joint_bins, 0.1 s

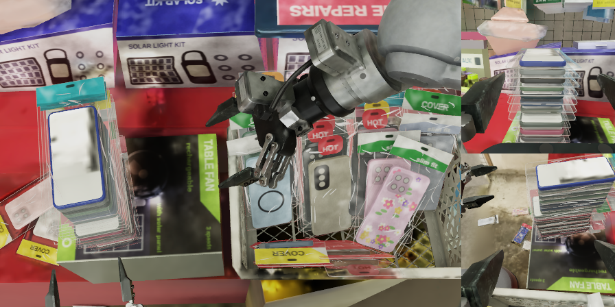R joints -98 -43 76 115 94 -20 -38, 366 31 550, 1 73 -68, 100 -1 0, 88. L joints 142 -70 -31 -147 0 -34 -18, 272 228 474, 99 -1 12, -1 -100 0, 87. Camera 117 62 1123, 39 -8 -92, -21 -98 0

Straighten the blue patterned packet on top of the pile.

128 128 128 128 128 128 128 255 131 127 128 128 129 125 128 255
